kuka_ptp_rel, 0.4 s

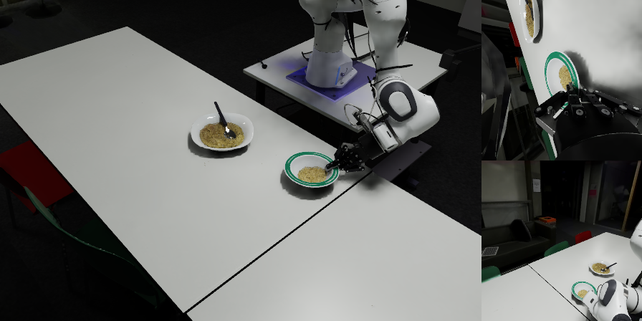R joints 46 38 14 -117 -74 114 63, 411 362 39, 64 -48 -61, -49 36 -79, 13. Camera 1289 896 909, -52 -56 -65, -73 68 0

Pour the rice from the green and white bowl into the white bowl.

PTP_REL {A1 -1.54, A2 -5.91, A3 -0.08, A4 -2.84, A5 3.26, A6 -0.79, A7 -2.70}
GRIP(0.0)
